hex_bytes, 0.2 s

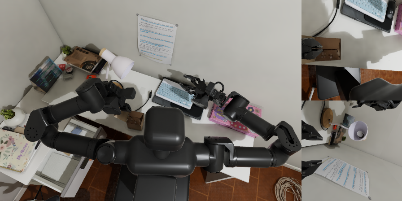R 188 812 560, -83 0 56, 52 -35 78, 42. L -113 890 415, 44 89 -12, -23 -2 -97, 0. Camera 1064, 1 88 47, 100 -1 0

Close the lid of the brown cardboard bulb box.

80080080080080080097A66384B6418028877EEFFF
